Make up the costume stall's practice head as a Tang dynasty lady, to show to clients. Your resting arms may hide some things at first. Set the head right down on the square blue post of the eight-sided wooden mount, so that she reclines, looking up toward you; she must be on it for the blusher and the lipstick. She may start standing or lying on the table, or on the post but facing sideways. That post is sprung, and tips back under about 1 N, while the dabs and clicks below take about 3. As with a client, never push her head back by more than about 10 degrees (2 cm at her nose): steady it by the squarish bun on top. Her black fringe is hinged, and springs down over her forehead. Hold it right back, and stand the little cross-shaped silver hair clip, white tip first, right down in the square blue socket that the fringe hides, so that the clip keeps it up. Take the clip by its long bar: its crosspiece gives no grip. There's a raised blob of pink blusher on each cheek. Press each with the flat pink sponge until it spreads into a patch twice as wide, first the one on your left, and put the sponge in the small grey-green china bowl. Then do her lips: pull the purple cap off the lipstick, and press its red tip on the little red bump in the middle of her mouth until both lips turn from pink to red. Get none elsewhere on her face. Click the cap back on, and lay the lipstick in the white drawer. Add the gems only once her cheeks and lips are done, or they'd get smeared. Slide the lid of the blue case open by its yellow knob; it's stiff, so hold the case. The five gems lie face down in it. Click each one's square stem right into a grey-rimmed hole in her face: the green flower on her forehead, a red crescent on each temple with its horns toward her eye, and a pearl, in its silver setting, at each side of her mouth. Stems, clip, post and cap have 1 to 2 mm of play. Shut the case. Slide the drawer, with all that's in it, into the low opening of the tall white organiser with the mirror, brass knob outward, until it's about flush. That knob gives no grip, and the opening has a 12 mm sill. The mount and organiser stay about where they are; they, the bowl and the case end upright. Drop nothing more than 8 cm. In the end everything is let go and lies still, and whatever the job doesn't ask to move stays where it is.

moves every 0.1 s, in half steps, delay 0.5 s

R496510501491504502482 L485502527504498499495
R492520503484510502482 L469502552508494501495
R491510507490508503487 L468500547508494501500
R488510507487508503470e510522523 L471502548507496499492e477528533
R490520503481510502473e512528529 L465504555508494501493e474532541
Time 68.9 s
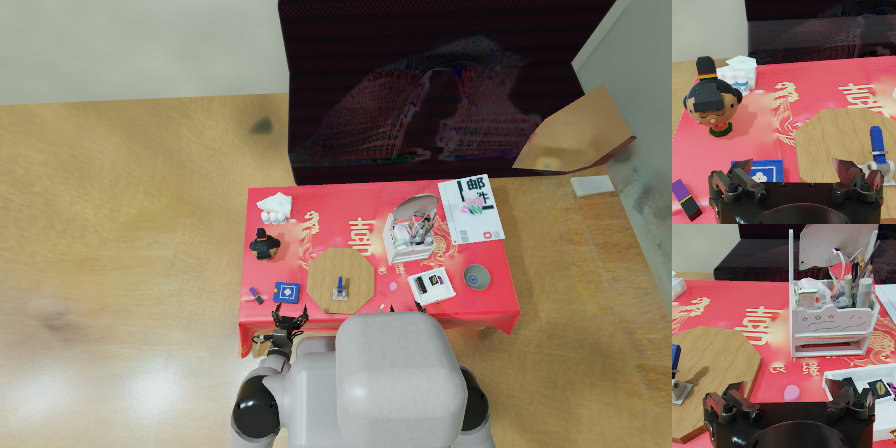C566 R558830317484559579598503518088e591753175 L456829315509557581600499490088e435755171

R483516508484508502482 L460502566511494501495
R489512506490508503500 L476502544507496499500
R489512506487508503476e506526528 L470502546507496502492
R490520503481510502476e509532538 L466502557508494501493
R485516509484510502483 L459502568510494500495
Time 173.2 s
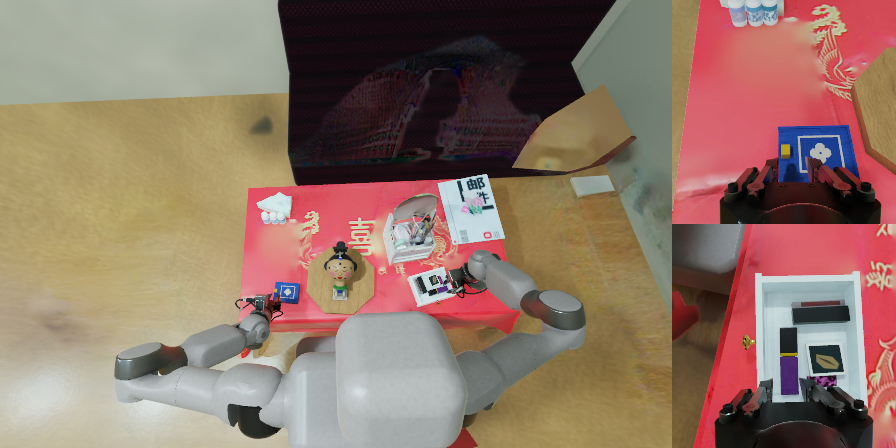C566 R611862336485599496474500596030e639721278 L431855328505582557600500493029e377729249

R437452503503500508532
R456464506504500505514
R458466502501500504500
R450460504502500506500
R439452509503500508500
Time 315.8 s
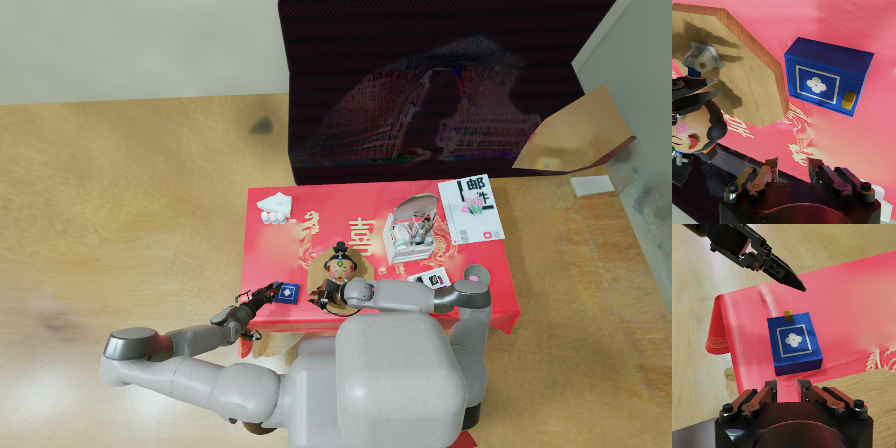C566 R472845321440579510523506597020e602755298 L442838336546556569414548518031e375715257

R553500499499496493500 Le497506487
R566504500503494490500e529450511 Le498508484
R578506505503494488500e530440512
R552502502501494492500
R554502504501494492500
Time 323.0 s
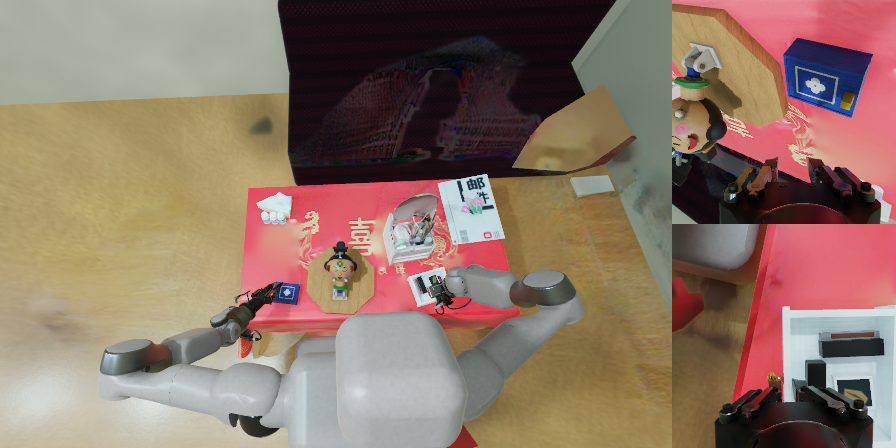C566 R602868325502600500473501596008e632712291 L442838336546556569414548518031e374718250

R479464512
R457468526501508502494
R446484532501510502494e490510510
R454494523501506502494e492514509
R465500517501506502494
R469500516
R469498519501504502494
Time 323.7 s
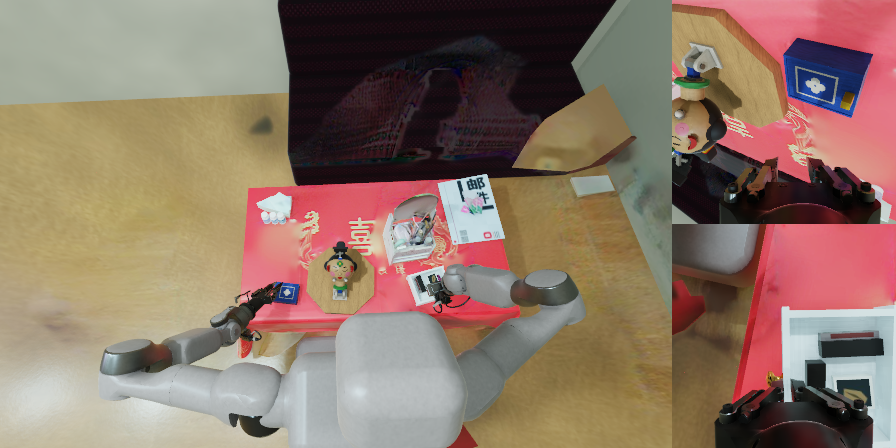C566 R597863328502600499477501597008e632712292 L442838336546556569414548518031e374718250

R478500517
R483502514500504500494
R489500509
R491498507
R491500507500502500494
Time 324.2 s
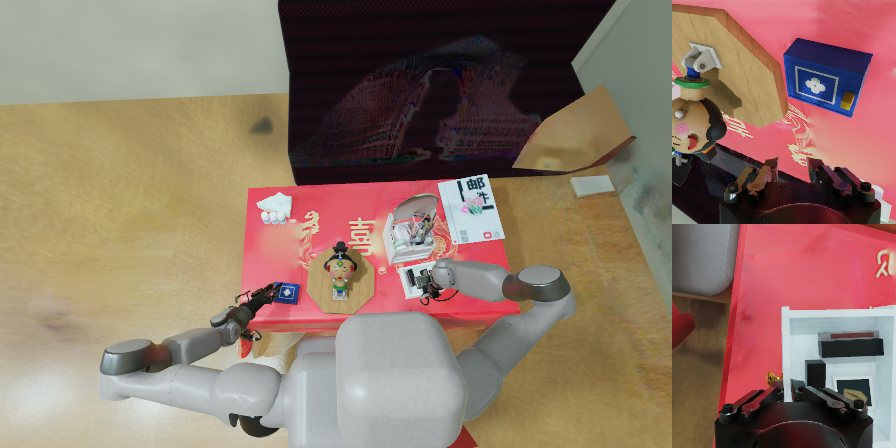C566 R589862332501600500481500598008e629714295 L442838336546556569414548518031e374718250

R485498509
R486498511502504499494
R489500509
R492500506
R498500504
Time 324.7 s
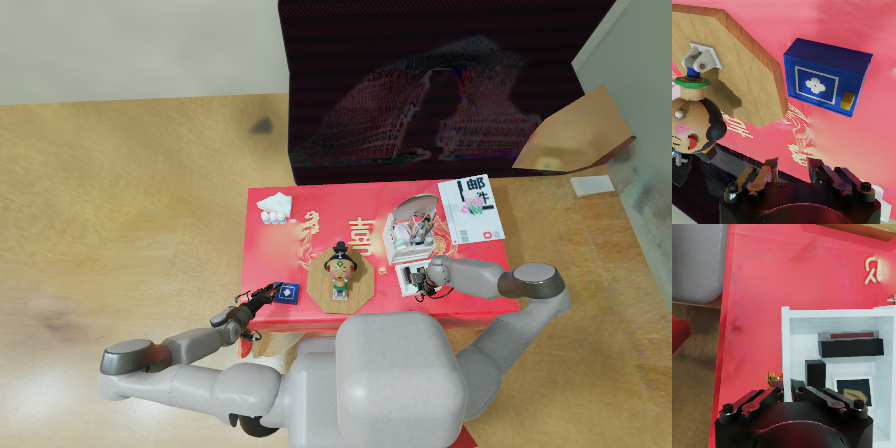C566 R586863333501600499483501599008e628715297 L442838336546556569414548518031e374718250

R498498504
R498498504
hold
hold
hold
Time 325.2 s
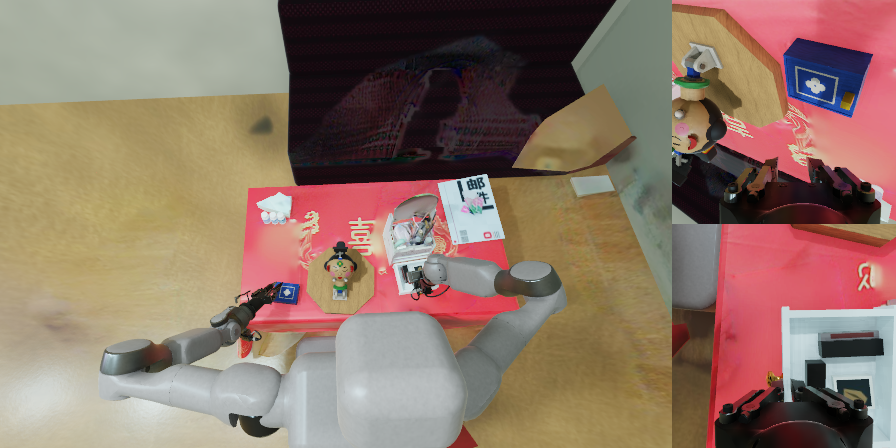C566 R584863335502600500485500599008e626715298 L442838336546556569414548518031e374718250

R499500511
R500500520503500500494
R498500524
R497500522
R497500512
R500500510
R499500511
R498500514
R498500514
R498500514
